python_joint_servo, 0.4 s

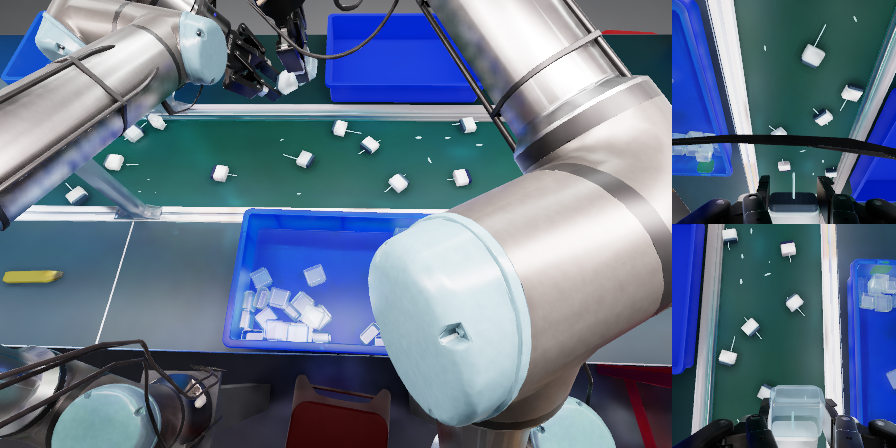R joints 116 -60 50 -76 -99 -63, 568 66 342, 0 -17 -99, -100 0 0, 44. L joints 74 -79 96 -120 -128 69, 569 125 300, 1 -64 -77, 100 1 0, 43. Camera 74 -7 765, 41 2 -91, 2 -100 -1
right.servo_j([2.032, -1.048, 0.869, -1.324, -1.726, -1.103])
right.gripper.move(0.044)
left.servo_j([1.286, -1.382, 1.668, -2.089, -2.232, 1.206])
left.gripper.move(0.043)

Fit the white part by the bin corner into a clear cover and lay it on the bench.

right.servo_j([2.032, -1.048, 0.870, -1.325, -1.726, -1.103])
right.gripper.move(0.003)
left.servo_j([1.271, -1.385, 1.653, -2.083, -2.228, 1.188])
left.gripper.move(0.003)
